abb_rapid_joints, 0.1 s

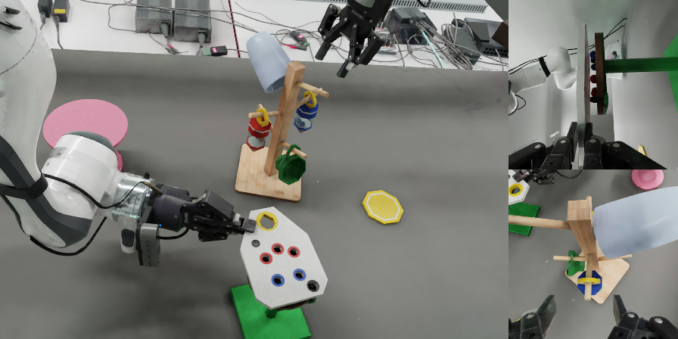R joints 47 30 -27 -79 37 99 -99, 563 -120 306, -20 35 -92, 90 43 -4, 63. L joints -15 26 -12 -141 -97 96 -101, 263 71 175, -33 -95 2, 0 -2 -100, 9. Camera -116 197 787, 63 -19 -75, -13 -98 14
T_ROB_R: MoveAbsJ [46.7,30.1,-26.6,-78.9,36.8,99.2,-99.4], vmax, fine, tool0;
T_ROB_R: g_MoveTo 62.8;
T_ROB_L: MoveAbsJ [-15.1,26.2,-12.4,-140.5,-97.1,96.2,-101.5], vmax, fine, tool0;
T_ROB_L: g_MoveTo 8.8;

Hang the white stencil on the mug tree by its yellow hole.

T_ROB_R: g_MoveTo 62.9;
T_ROB_L: MoveAbsJ [-15.2,25.9,-12.5,-141.0,-97.0,96.4,-102.1], vmax, fine, tool0;
T_ROB_L: g_MoveTo 0.4;
